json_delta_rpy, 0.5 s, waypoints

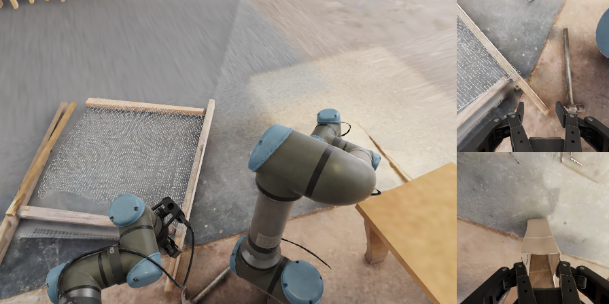R 300 -590 92, -32 -11 -94, 34 -94 0, 44. L 259 50 192, 9 -25 -96, -94 -35 0, 60. Camera -186 41 1107, 60 -24 -76, -37 -93 0

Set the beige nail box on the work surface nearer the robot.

{"right": {"position": {"x": -0.6, "y": 0.7, "z": -3.2}, "grip": 0.80}, "left": {"position": {"x": 0.0, "y": 0.0, "z": 0.1}, "rotation": {"roll": 0.0, "pitch": -0.1, "yaw": 0.0}, "grip": 0.69}}
